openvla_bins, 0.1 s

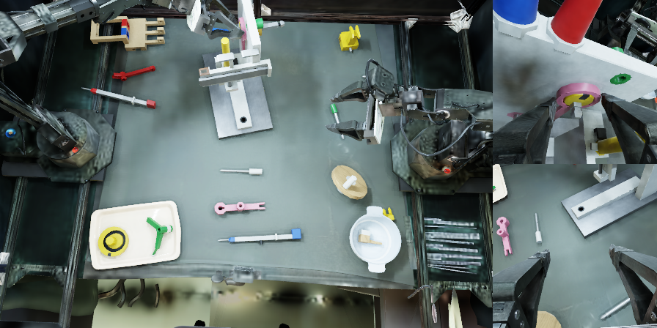R 193 -114 840, -85 0 52, 22 -90 37, 64. L -20 -305 836, 90 18 39, 17 69 -70, 48. Camera 972, -1 -27 -96

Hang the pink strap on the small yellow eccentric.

128 128 128 128 128 128 255 128 128 128 128 128 128 33
